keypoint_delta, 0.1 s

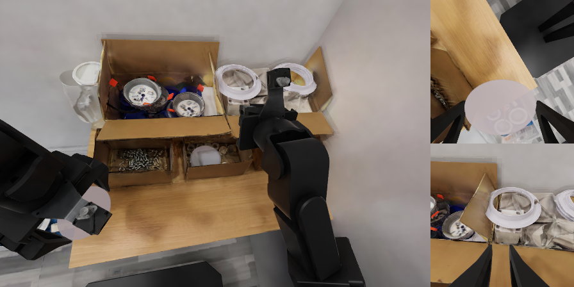R 110 303 262, -21 43 88, 97 -1 24, 20. L -163 348 59, 21 97 -10, -40 -1 -92, 83. Camera 503, 12 86 50, 99 -14 0

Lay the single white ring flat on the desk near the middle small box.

R487490534493511490501511495 L500500500502500504498500496
